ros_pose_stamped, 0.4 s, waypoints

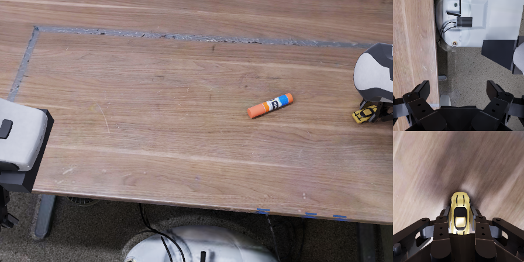R 680 -387 21, 0 0 -100, -87 -49 0, 28. L 324 250 294, -3 1 -100, -100 -1 3, 85. Camera 175 -17 814, 46 5 -89, 10 -99 0
right_pose: {position: {x: 0.6796, y: -0.3873, z: 0.0210}, orientation: {x: 0.864, y: -0.503, z: 0.000, w: 0.002}}
right_gripper: {position: 0.0282}
left_pose: {position: {x: 0.3239, y: 0.2503, z: 0.2938}, orientation: {x: 0.709, y: -0.705, z: -0.016, w: 0.006}}
left_gripper: {position: 0.0849}

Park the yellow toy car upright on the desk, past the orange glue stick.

right_pose: {position: {x: 0.6818, y: -0.3881, z: 0.0211}, orientation: {x: 0.867, y: -0.498, z: 0.001, w: -0.001}}
right_gripper: {position: 0.0002}
